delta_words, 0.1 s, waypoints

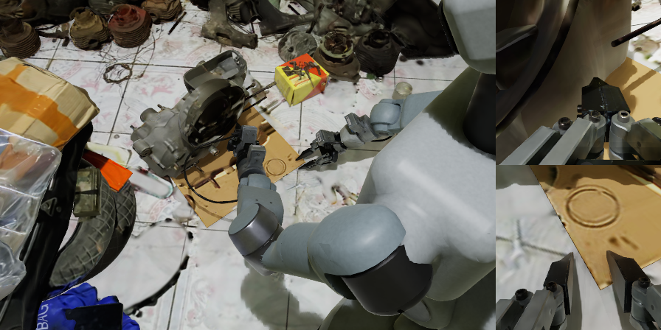R 156 1307 797, -78 61 -13, -21 -6 98, 30. L -36 1232 889, -19 28 94, 96 25 12, 0. Camera 1321, 0 86 52, 100 0 0

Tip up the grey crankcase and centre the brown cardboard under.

R left 5 down 9 near 2 tipaway 0 L left 5 up 22 away 13 tipaway 3
